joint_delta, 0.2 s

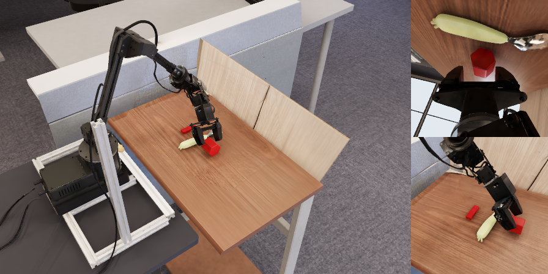R joints 8 27 23 -47 66 121, 291 -73 45, -14 -71 -68, 97 3 -23, 51. Camera -177 -763 798, 41 62 -67, 83 -56 -1

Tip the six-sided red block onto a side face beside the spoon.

R541427469542574457501
